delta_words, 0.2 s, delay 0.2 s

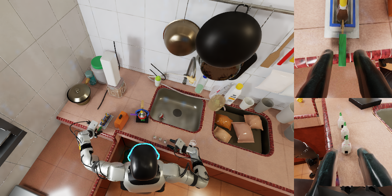R 178 1092 319, -77 41 48, 53 -1 85, 27. L -345 1103 414, 27 81 52, 90 -2 -45, 28. Camera 1131, 1 84 54, 100 -2 0

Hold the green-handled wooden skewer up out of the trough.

R right 0 tipaway 0 open 1 L right 1 down 8 away 4 tipaway 0 open 1
